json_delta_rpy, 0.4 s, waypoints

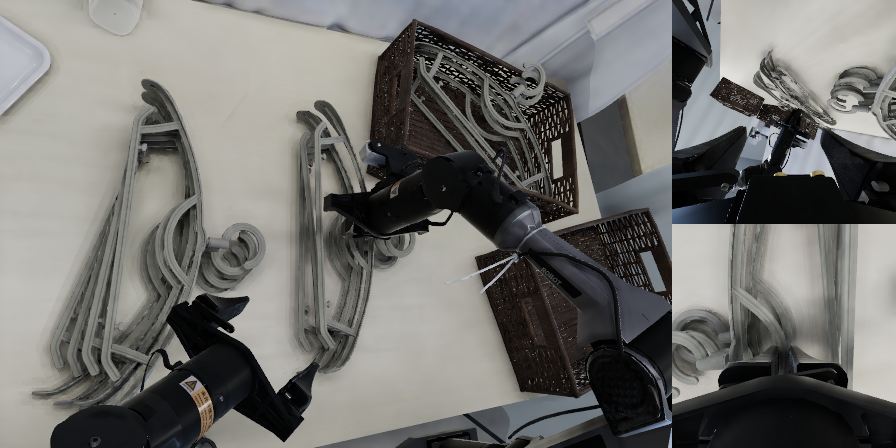R 350 -152 64, 0 7 -100, 15 99 6, 11. L 188 19 166, 37 -77 -52, 74 58 -35, 100. Camera 162 206 684, 26 -45 -85, -8 -89 45

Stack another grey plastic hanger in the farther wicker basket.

{"right": {"position": {"x": 1.6, "y": 0.4, "z": 36.4}, "rotation": {"roll": -0.2, "pitch": -0.3, "yaw": -0.3}, "grip": 0.00}, "left": {"position": {"x": -0.2, "y": -0.1, "z": -0.2}}}
